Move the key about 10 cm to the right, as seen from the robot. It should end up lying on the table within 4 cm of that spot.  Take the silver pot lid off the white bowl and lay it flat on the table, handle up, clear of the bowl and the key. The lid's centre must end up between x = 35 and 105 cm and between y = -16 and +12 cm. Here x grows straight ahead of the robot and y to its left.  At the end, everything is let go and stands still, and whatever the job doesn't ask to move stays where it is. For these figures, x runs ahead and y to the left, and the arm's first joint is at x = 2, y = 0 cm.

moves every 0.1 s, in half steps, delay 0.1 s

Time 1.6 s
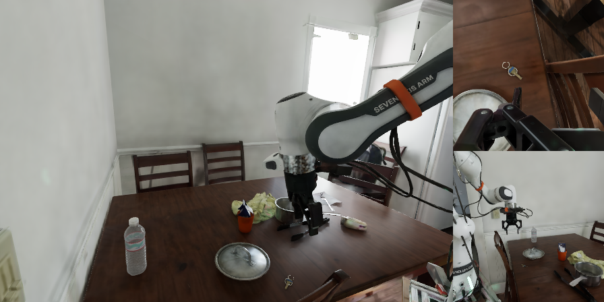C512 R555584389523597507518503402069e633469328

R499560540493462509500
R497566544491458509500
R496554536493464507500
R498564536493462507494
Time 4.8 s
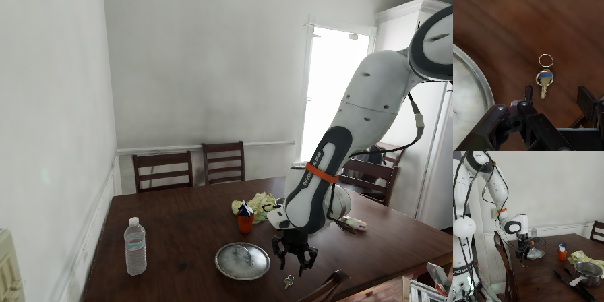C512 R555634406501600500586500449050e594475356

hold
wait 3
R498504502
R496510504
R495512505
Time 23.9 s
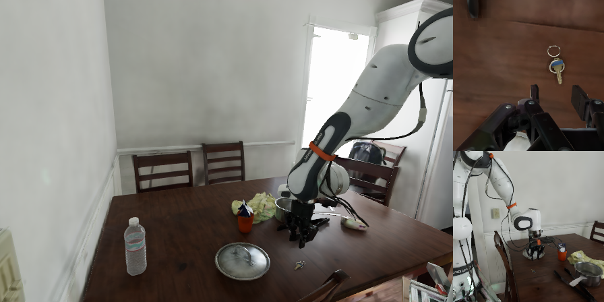C512 R564622428498600502539502408038e602473358

R444464481496558498500
R437478489496558496500
R432490492496558496500
R430498496497558494500
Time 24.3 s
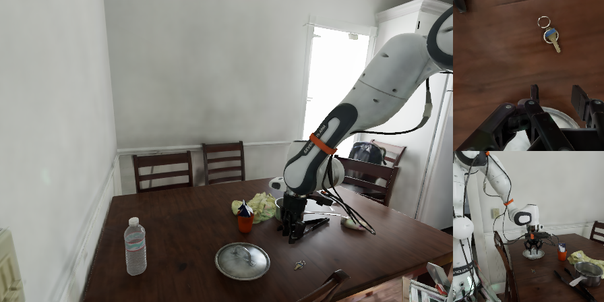C512 R555618425497600502516502401038e603472355

R428504498495558493505
R428510500495558491505
R425514501495558491505
R423514503497560494500
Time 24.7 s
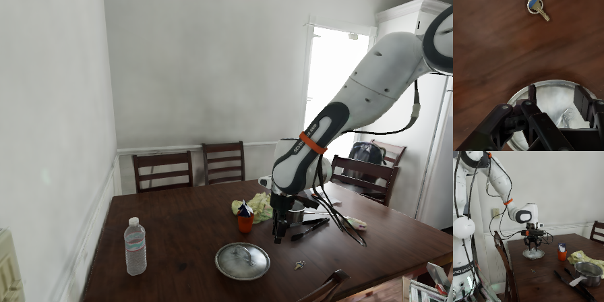C512 R543617423497600501488501401043e599473355

R421516503497560494500
R421514503497560494500
R445514504495544493500
R451514504495540493500
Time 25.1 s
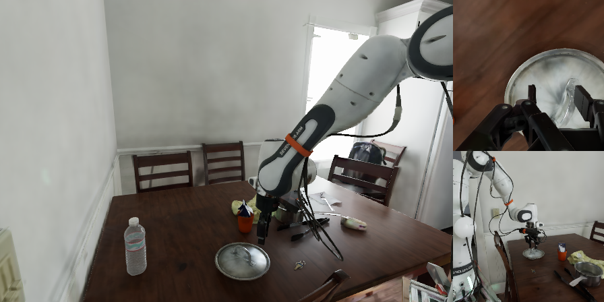C512 R530618422497600502459500409044e593476356

R457512505497538494500
R457512505497538494500
R469510504497530494500
R473510503497526494500
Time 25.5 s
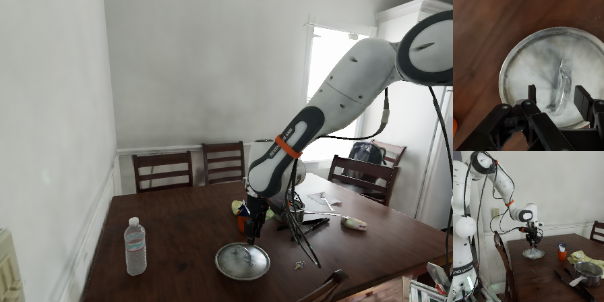C512 R524618422497600501447500415044e589478356

R479510506497524494500
R481510506497522494500
R481510504497520494500
R483510504497520494500
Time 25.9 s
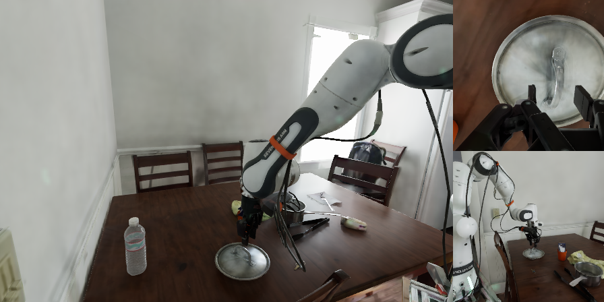C512 R520619422498600501438499421044e586479357

R483508504497520494500
R485508504497520494500
R491508505497516494500
R497508506497512494500
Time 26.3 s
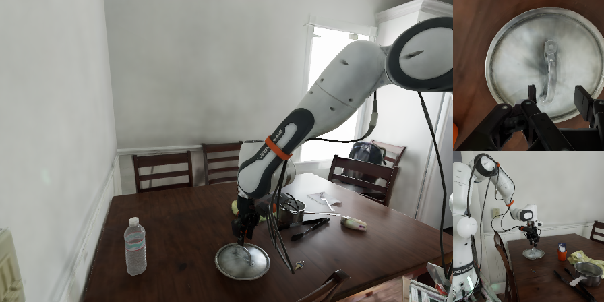C512 R517619421498600501433499426044e585480357

R503508506497508494500
R505508507497506494500
R505508507497506494500
R507508507499506494500
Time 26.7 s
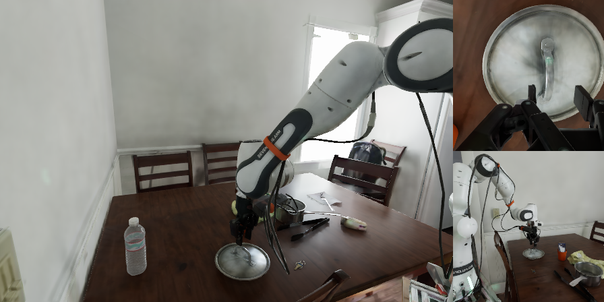C512 R516619421498600500432499427044e584480357

R505506509498504496500
R505504509
R503502506
R502500502
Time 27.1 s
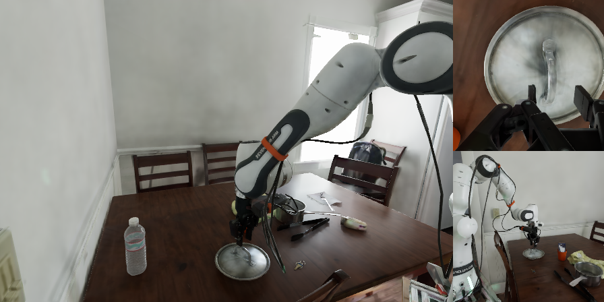C512 R517620422500600499431499428044e583481357

hold
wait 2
R500514496
R499528494500496498500
R497538494
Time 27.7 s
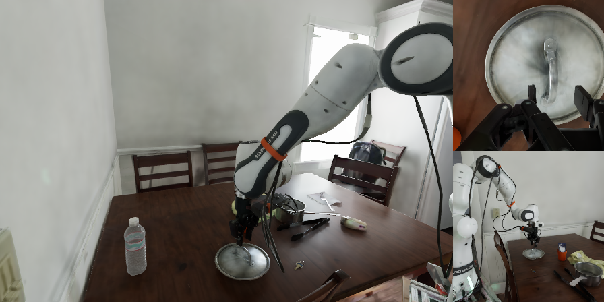C512 R517621422500600499430500428044e582482358

R495536493
R490534497
R488528501504496504500
R488526503503496506500
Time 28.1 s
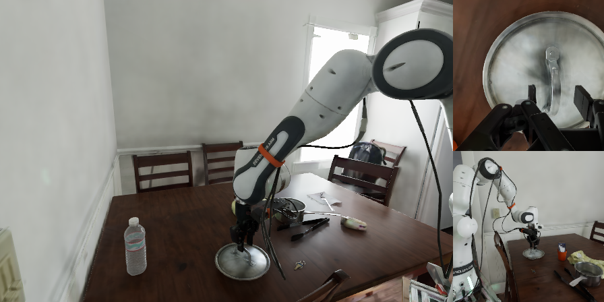C512 R518625421503600498431501428044e580483359

R488524503503496506500
R490524501501496506500
R490524501501496506500
R490520501501496506500
